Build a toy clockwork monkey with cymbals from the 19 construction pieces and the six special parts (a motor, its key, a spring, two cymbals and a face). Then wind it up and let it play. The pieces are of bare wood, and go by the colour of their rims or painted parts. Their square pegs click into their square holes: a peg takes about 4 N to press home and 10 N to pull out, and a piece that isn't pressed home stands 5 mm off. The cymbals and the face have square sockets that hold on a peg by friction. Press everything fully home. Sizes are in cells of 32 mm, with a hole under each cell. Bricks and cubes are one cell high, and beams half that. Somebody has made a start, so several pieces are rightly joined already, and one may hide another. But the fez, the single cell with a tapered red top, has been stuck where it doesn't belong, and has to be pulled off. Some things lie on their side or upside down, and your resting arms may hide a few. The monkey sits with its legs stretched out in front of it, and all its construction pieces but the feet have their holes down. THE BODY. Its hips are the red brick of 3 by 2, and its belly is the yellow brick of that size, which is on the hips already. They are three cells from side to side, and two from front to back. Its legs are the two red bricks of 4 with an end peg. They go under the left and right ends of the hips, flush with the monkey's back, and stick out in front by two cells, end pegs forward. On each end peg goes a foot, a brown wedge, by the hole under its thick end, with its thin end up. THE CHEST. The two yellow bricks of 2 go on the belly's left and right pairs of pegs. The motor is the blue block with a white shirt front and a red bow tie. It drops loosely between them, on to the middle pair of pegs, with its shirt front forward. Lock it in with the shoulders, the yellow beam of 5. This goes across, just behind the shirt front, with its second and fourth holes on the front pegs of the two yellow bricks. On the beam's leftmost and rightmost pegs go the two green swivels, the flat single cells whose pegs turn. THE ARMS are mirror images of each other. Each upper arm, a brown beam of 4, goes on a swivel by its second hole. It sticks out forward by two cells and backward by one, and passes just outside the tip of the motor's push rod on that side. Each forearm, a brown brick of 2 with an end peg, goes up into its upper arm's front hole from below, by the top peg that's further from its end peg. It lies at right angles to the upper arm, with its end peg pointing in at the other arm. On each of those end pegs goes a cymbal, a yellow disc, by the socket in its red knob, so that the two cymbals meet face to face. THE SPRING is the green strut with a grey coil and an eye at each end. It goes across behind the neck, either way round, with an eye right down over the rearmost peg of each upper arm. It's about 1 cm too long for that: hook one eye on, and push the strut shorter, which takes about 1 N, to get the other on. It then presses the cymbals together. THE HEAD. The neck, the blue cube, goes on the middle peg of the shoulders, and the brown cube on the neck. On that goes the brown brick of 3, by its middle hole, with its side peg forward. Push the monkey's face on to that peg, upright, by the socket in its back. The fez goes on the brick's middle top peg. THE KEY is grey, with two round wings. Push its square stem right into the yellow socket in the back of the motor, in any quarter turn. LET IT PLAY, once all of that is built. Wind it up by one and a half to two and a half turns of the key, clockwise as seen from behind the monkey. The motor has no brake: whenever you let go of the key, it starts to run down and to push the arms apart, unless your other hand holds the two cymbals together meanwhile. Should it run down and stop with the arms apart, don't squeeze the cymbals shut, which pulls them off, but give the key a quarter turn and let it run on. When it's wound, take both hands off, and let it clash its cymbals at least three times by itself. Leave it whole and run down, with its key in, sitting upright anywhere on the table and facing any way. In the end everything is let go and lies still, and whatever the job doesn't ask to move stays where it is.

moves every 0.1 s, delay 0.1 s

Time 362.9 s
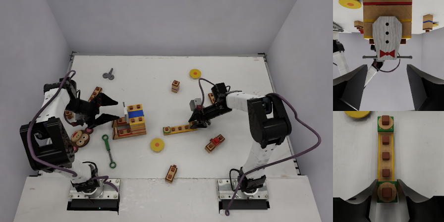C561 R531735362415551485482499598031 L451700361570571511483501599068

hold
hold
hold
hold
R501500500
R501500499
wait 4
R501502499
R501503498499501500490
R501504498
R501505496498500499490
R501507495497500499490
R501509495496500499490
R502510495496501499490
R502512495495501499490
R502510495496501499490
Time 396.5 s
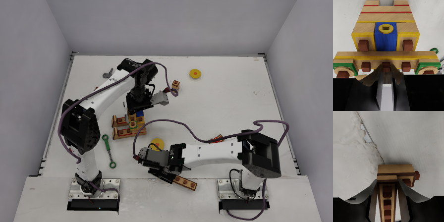C561 R505735302478597508538501592032 L466707363500600501519501402014

R510510498501499496490 L503518496495501500490
R510510498501499496490 L503518496495501500490
R510510498501499496490 L503518496495501500490
R507507499501499498490 L502512497497501500490
R503504500502499500490 L501507498499501500490
R501502500 L500503499500501500490
R499500500502499502490 L500500500501501500490
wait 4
L500500500501501500514
L500500500501501500514
L500500500501501500513
L501497500
L501497500
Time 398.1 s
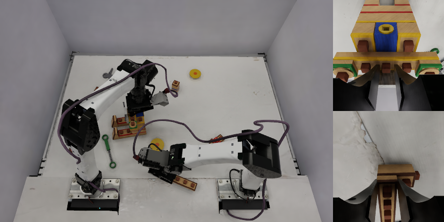C561 R505735302478597508538501592032 L466708363500600501519501402026

L501497500
L501497500
R500491500 L501497500
R500481500 L501498500
R505469506503499502490 L501498500
R511456512505498503490 L501498500
R509454512505498504490 L501498500
R511451519506498506490 L501498500
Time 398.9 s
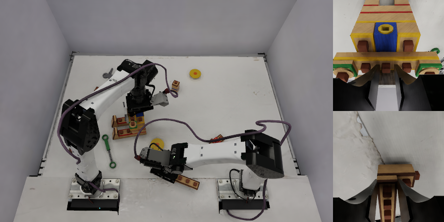C561 R508730304479597510536498593032 L466708363500600501518501402026

R516455524507498506490 L501498500
R524458528508498505490 L501498500
R528458529509497504490 L500498500
R531460528509497504490
R533464527509496502490
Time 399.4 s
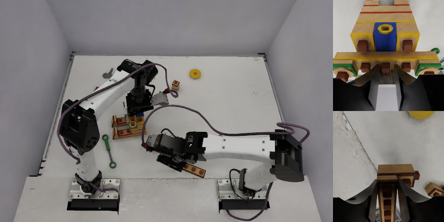C561 R514716314472594518536493593032 L466707363500600502518502402026

R535467526509496501490 L500493500
R536468526509496500490 L500487500
R535469525509496500490 L500481500
R539465530511496500490 L505469499500501500500
R543460534513495500490 L510461496499503500500
